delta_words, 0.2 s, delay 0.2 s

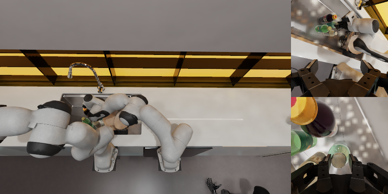R -450 1276 533, -9 99 5, 48 0 88, 37. L -679 849 292, 56 78 27, 70 -62 35, 85. Camera 1195, 2 87 49, 100 -2 0

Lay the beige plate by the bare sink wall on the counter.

R right 2 up 21 away 1 open 14 L right 0 tipaway 0
